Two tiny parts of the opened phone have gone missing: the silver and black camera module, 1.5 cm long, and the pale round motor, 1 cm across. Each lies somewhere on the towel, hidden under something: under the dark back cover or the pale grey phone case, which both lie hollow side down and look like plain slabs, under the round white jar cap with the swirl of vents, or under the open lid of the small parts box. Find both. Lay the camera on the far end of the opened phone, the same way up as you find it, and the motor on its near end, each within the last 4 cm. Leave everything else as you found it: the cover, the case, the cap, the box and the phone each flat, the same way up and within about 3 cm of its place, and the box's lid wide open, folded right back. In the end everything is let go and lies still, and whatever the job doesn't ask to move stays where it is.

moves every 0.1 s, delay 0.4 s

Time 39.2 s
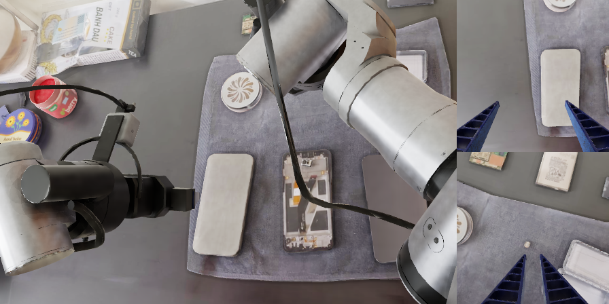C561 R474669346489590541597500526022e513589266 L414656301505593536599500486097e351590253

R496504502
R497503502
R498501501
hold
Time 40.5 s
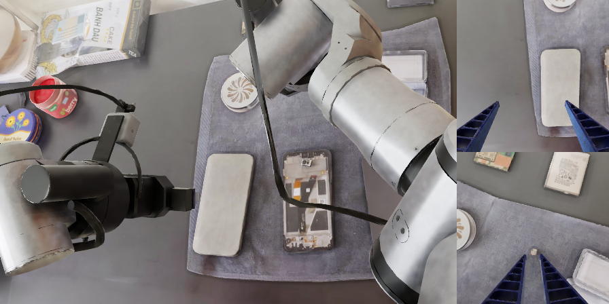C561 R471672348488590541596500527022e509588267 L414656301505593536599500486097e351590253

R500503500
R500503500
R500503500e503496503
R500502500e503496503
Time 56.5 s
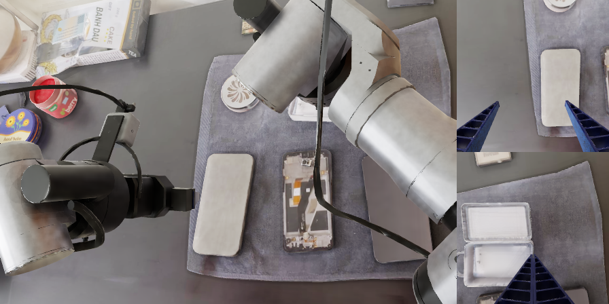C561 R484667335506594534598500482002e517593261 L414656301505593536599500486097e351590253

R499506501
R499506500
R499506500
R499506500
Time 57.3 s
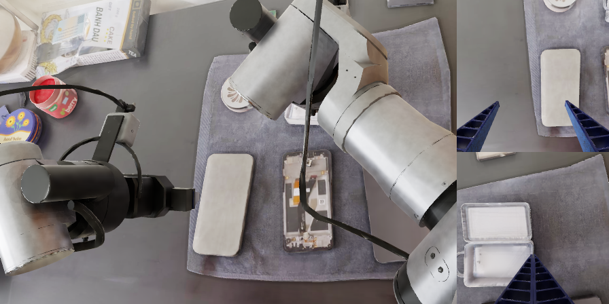C561 R482672335506594534598500481002e513594262 L414656301505593536599500486097e351590253

hold
R499500499500500500522
R499499500500501500522
R499498500500501500514
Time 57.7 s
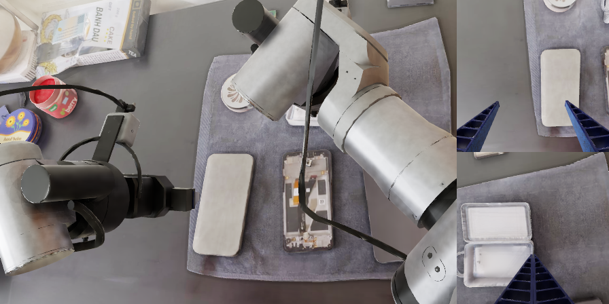C561 R482673335506594534598500481002e513594262 L414656301505593536599500486097e351590253

R500498500
R500487500
R500477500
R499466497
R498459494
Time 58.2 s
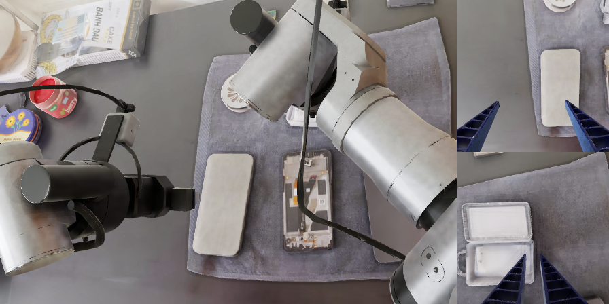C561 R482673335506594534598500481022e513594262 L414656301505593536599500486097e351590253

R497466494
R497476496
R499487499
R500494501e505496502
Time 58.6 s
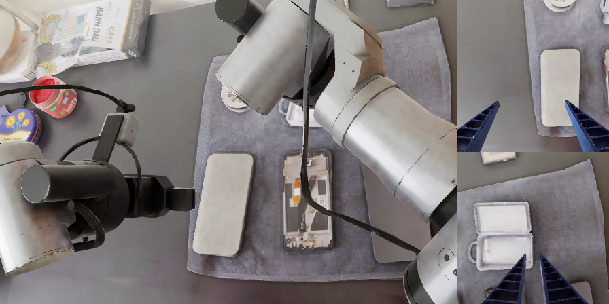C561 R482663333507594533598499481022e515593262 L414656301505593536599500486097e351590253

R501497501e505496502
R501498502
hold
hold
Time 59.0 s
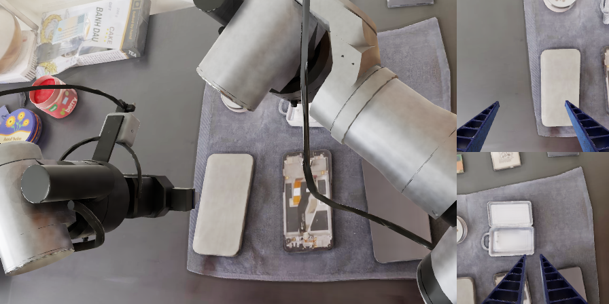C561 R481656331507594534598500481022e518592262 L414656301505593536599500486097e351590253

hold
hold
hold
hold
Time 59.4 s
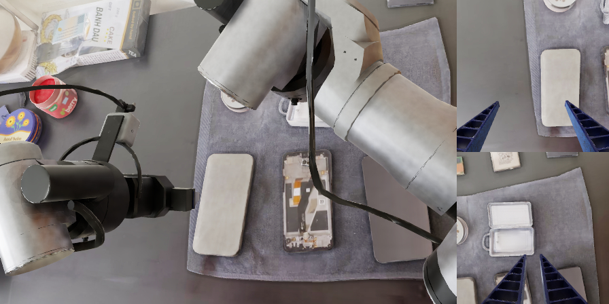C561 R481655331506594534598500481022e519591263 L414656301505593536599500486097e351590253

hold
hold
hold
hold
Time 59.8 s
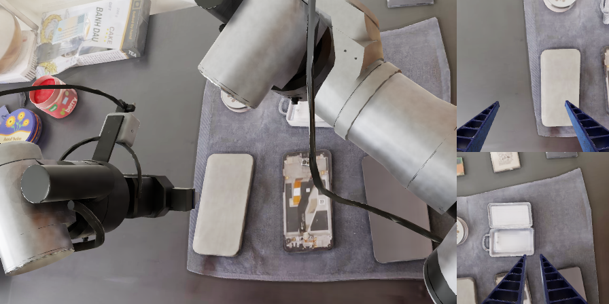C561 R481655331506594534598500481022e519591263 L414656301505593536599500486097e351590253

hold
hold
hold
hold
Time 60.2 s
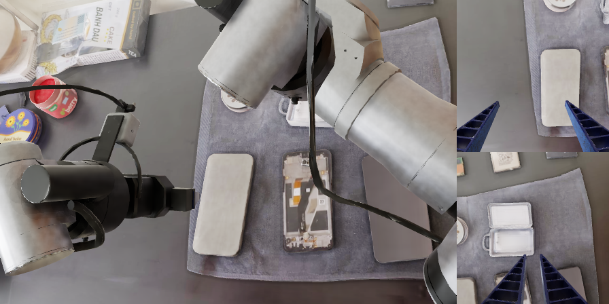C561 R481655331506594534598500481022e519591263 L414656301505593536599500486097e351590253

hold
hold
hold
hold
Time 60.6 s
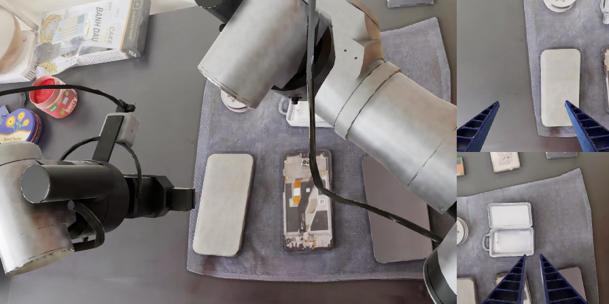C561 R481655331506594534598500481022e519591263 L414656301505593536599500486097e351590253

done
